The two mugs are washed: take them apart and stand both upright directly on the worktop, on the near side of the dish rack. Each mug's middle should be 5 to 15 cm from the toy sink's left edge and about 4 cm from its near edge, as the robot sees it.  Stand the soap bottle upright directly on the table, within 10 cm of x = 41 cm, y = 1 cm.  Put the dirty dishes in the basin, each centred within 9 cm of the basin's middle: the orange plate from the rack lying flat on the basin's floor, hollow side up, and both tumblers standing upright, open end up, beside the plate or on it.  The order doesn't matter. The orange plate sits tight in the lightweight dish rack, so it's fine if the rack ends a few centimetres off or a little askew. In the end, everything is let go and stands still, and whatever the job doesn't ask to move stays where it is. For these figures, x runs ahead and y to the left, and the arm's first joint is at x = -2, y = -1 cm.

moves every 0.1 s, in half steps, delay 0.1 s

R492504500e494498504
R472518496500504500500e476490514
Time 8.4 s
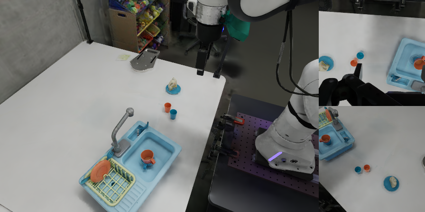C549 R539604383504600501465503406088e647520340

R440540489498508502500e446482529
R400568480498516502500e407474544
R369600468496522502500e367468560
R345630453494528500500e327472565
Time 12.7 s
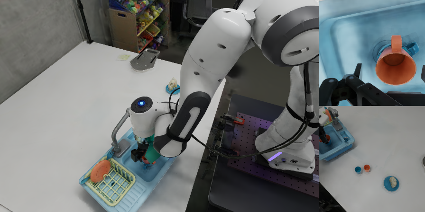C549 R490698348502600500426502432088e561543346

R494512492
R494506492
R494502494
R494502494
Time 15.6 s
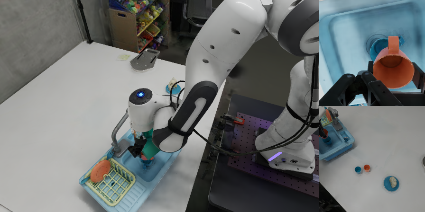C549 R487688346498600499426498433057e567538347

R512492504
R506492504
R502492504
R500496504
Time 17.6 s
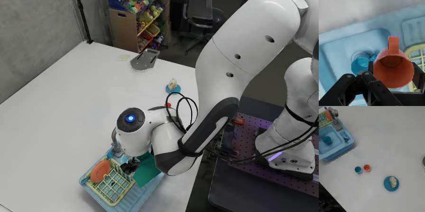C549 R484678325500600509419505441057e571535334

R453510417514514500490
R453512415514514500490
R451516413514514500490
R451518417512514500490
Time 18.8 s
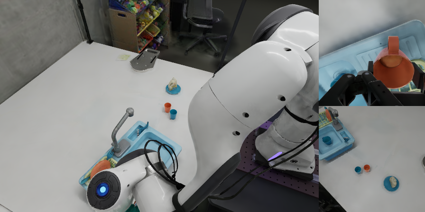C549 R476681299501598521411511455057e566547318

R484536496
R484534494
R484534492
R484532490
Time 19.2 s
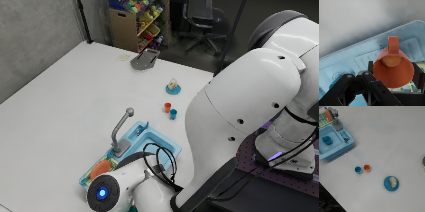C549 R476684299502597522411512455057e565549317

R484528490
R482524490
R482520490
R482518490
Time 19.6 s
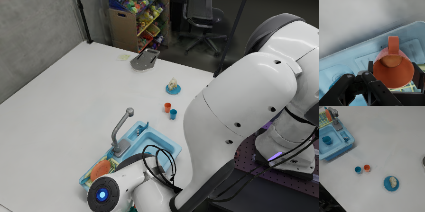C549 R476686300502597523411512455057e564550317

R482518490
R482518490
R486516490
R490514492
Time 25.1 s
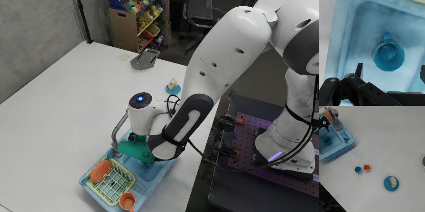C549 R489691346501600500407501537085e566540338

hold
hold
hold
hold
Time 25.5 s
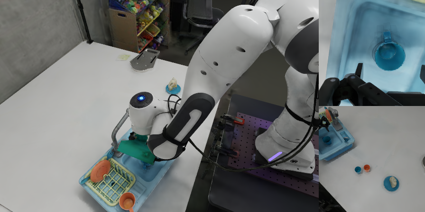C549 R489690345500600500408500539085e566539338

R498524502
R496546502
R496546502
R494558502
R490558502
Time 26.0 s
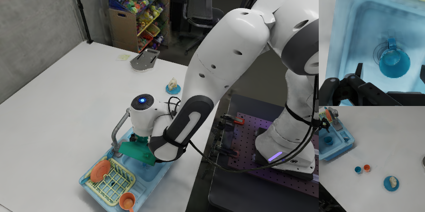C549 R490693345500600500408500539085e565540338

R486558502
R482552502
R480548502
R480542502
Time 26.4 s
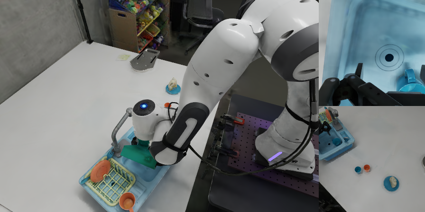C549 R491698345500600500408500539085e562543338

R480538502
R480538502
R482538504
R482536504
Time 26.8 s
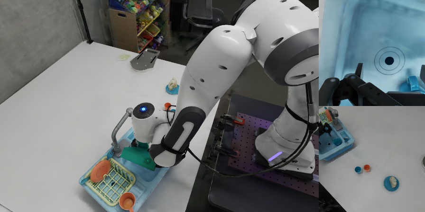C549 R490702345500600500408500540085e560546338

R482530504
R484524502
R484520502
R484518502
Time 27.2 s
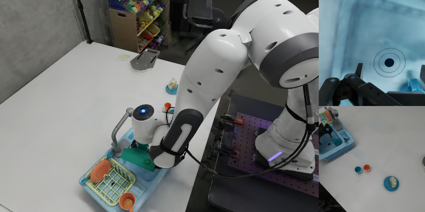C549 R490704345501600500408500540085e558548338

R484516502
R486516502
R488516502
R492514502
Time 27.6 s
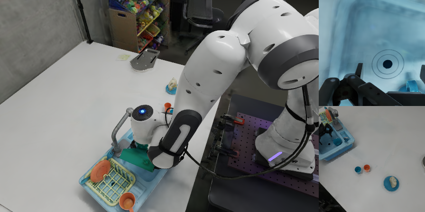C549 R489704345500600500408500540085e558548338

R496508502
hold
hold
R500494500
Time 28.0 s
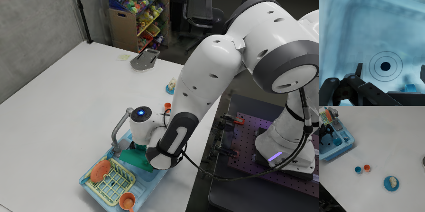C549 R488707346500600500408500538085e556551337

R502494500
R502496500
R504496500
R504496500
R504496500
R504496500
R504496500
R504468502500500502460
R506442504502500502460
R514422520504500508460
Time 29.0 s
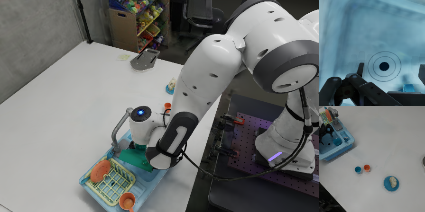C549 R487706346500600500408500538082e556551338

R523410538508500514464
R535424553510500516473
R541442557510498516483
R541462551510498514492
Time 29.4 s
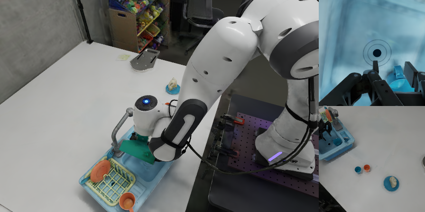C549 R487695350493600501408493540040e562543339

R535476541508498510500
R527484536508498508500
R521488532506498506500
R515490530506498506500
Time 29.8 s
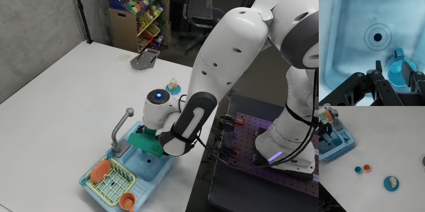C549 R491692356488599504409487539035e566539341

R514490526504498506500
R514490524504498506500
R514490522504498504500
R512492520
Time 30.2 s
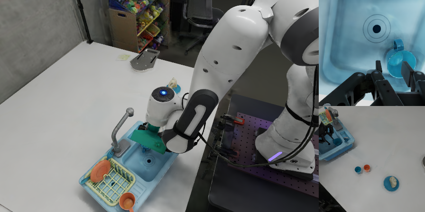C549 R493692359486599505409485539035e567538342

R510492512
R506492508
R506494504
R504494504
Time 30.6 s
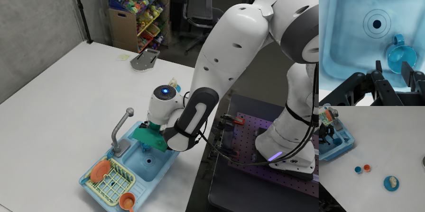C549 R494692361486599506409485539035e567538343

R504494504
R504494502
R504494502
R502496502
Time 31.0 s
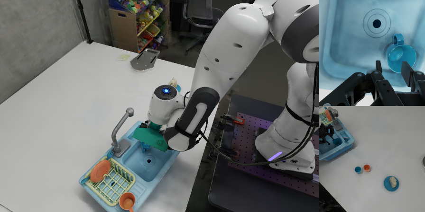C549 R494691362485599506409484539035e567537343

hold
hold
hold
hold
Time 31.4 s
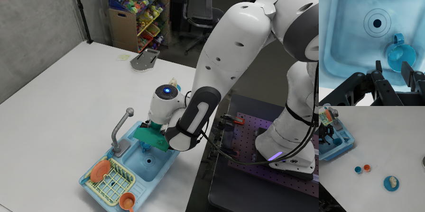C549 R494691361485599506409483538035e568537343

hold
hold
hold
hold
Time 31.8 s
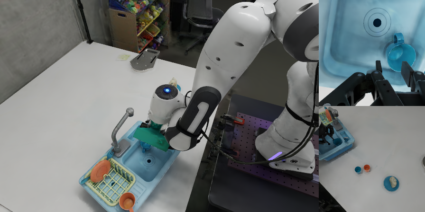C549 R494691362485599507409483537035e568537343

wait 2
R496522500
R494542502
R492542502
R488554504
R482556502
R478554502
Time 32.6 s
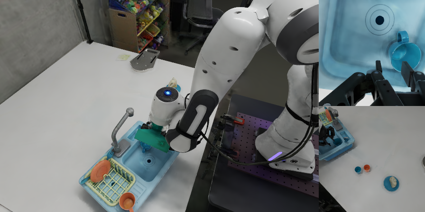C549 R495694363485599507409484538035e566539343

R478552500
R480546500
R480542498
R480538498
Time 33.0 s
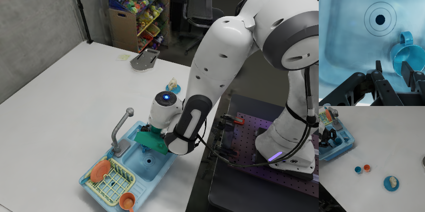C549 R494699363485599508409484538035e562543344

R480536498
R482536498
R484532498
R484526496
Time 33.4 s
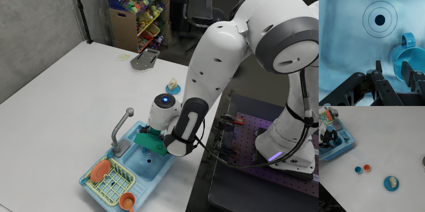C549 R494703364485599508409484538035e559545345

R486522496
R486518496
R486516496
R486514496
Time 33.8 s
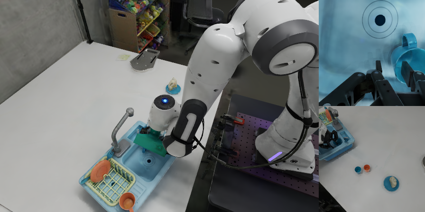C549 R493704364485599508409484538035e558547345

R488514498
R492510498
R496506500
hold
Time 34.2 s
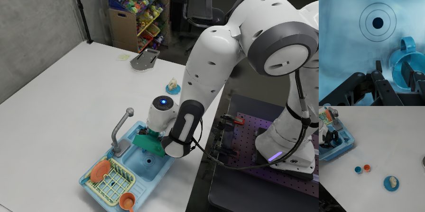C549 R492706363485599507409484538035e557548346

hold
hold
R502496498
R502496498
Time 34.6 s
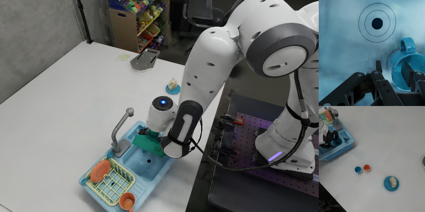C549 R491706363485599507409483538035e557549346

R502496498
R502496500
R502496500
R502496500
R502496500
R502496500500500502464
R502496500500500502464
R504496498500500500468
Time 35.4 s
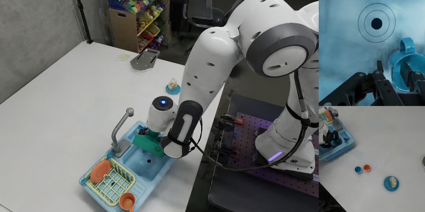C549 R491706363484599507409483538028e557549346

R506498498500500500477
R506498498500500500487
R506496498500500500495
R506484498500500500495
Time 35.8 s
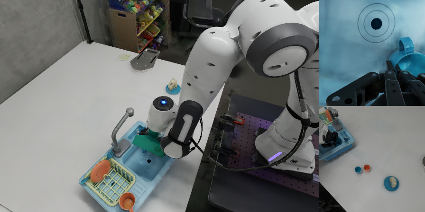C549 R491706363484598507409483538005e557549346

R506472498500500500495
R508448496
R512428494
R518410494
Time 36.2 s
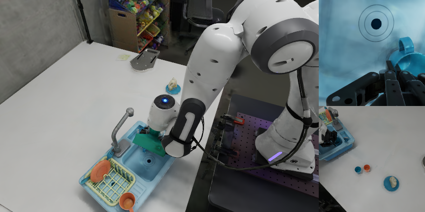C549 R492702363483598507409482538005e559546346

R524398492
R522420494
R520448496
R516476498
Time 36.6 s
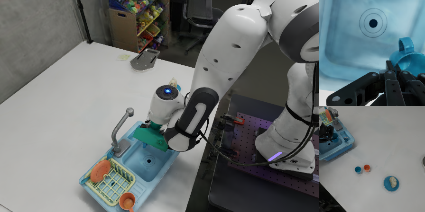C549 R493690362482598507409481537005e567537343

R512496502
R508502504
R504504504
hold
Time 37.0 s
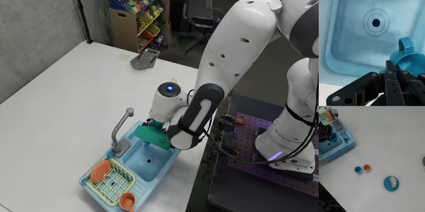C549 R494688362483598506409482537005e570535343

hold
R496500500
R494500500
R494500502
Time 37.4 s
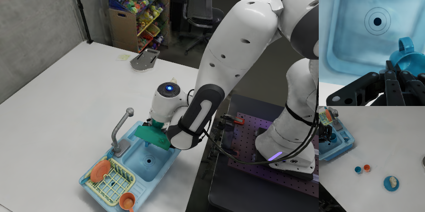C549 R495688362484599507409483538005e570535342

R494500502
R496502502
hold
hold
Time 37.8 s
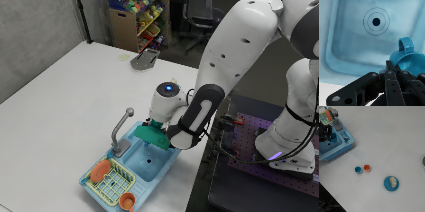C549 R495688362484598507409483538005e570535342

hold
R498498474500494500495
R497492448500488500495
R495486420500478500495
R494480404500470500495
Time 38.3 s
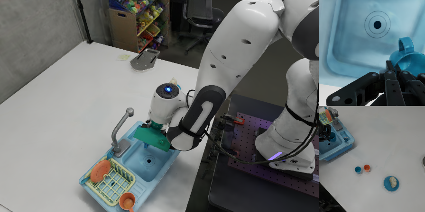C549 R494688359484599507408483535005e570535341

R496474398498464500495
R498470400498462500495
R500468400498460500495
R500468402498458500495
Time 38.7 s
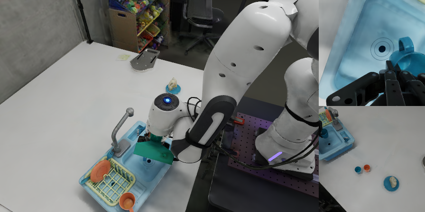C549 R493686344483599504403483520005e572534337

R500470400498456500495
R500470400498456500495
R500474400498456500495
R498478404500458500495
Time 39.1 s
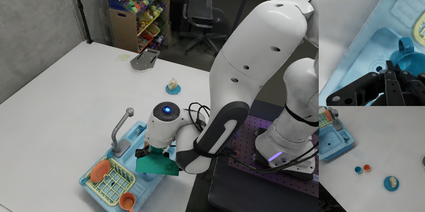C549 R492683330483599501401483501005e574533334

R499482430500466500495
R499494440500472500495
R497504448498476500495
R497510452498480500495
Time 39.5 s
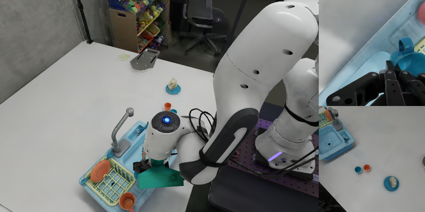C549 R491681319483599498402483487005e575533332

R495514458500482500495
R494522472500486500495
R492528482500490500495
R492530488500492500495
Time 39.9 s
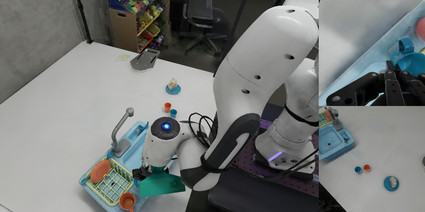C549 R491682314483599497403483482005e575533331

R492528492500494502495
R490528492498494502495
R490526490498494504495
R488524490498494504495
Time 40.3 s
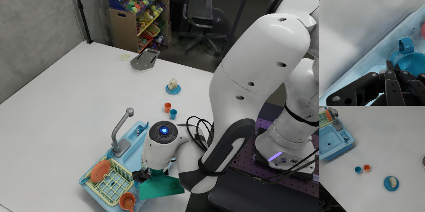C549 R491686314485599498403485481005e572536330

R488518490498494504495
R490512492498494504495
R490508492496494504495
R492506492496494504495
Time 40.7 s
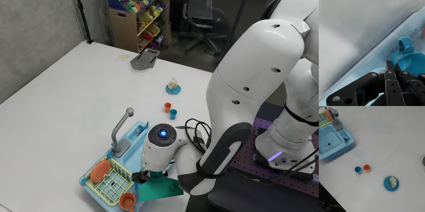C549 R491688314485599498403485481005e571537329

R492504492496494504495
R492504494498494504495
R494504494
R496504496
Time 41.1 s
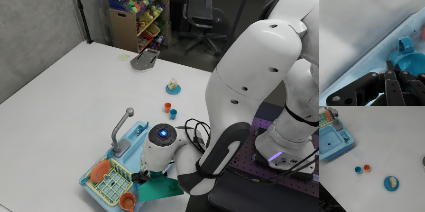C549 R490688313484599497404484479005e570537330

R498502496
hold
hold
hold
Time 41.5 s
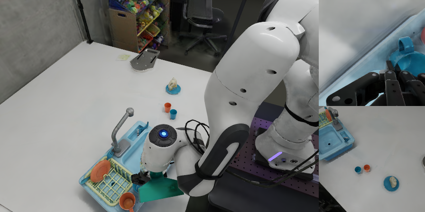C549 R490689313484599497404483478005e570538330

hold
R502498500500502500531
R502498500500500500531
R502498500500500500529
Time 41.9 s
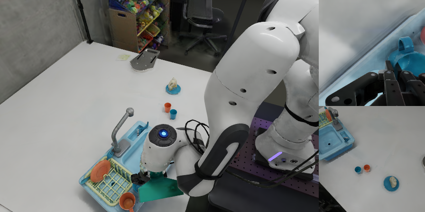C549 R490689313483599496404483478011e570538330

R502498500500500500520
R502492500500500500511
R504488500
R506472502
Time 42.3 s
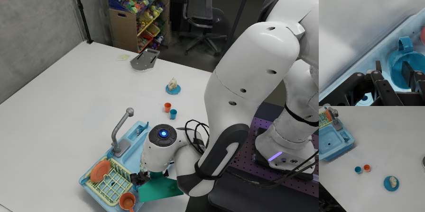C549 R490689313483599496404483478036e570538330

R510456502
R510432502
R514416504
R502414514500506494500
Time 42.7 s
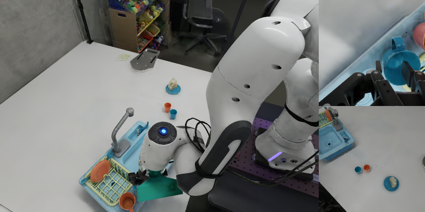C549 R488684312482598496404481479036e572536330

R486420522498510490500
R468440529494522484500
R449460531490532478500
R435478533488540474500
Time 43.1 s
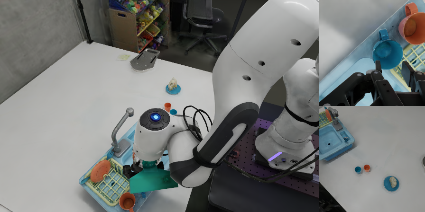C549 R485674314485599494403485484036e576532333

R427490531488544472500
R422502529489546470500
R418510527489546470500
R416514527487546470500
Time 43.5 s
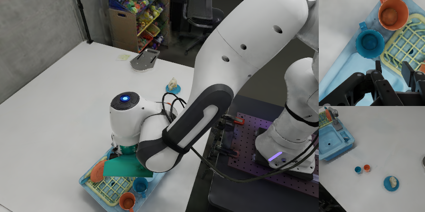C549 R475670319496599488400496503036e572535336

R414514527487546470500
R412514527489546470500
R410512526489546468500
R410510526489546468500
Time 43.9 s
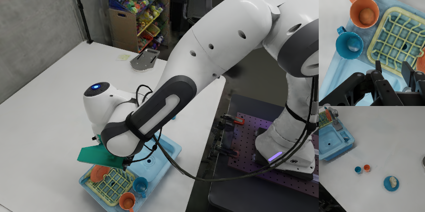C549 R466671322504598481403509521036e563542338

R412510525489546470500
R432510519494534476500
R438510517496530478500
R446508513496528478500
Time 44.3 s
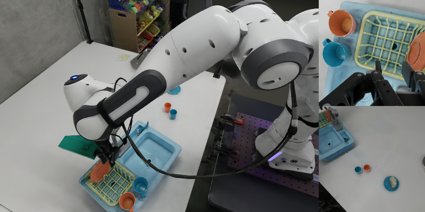C549 R454671326513595471411524540036e553554342

R448506511496528480500
R456504513498524482500
R462506513500518486500
R468504511502514488500
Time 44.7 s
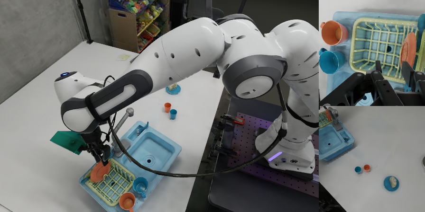C549 R448671328516593466418531547036e548563345

R470502507502512490500
R474502506502510490500
R476502508502510492500
R476502508502510492500
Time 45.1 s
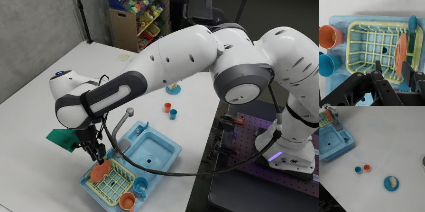C549 R444672329517592465420534549036e546569347

R482502508502510492500
R488500506502508492500
R492500502504508492500
R496500500504506492500
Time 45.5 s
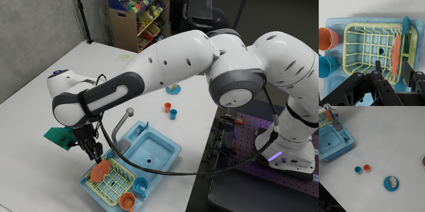C549 R441672330517592464421535550036e544573348

R498498500504506494500
R500498500504506494500
R500500502504506494500
R502500504504504496500
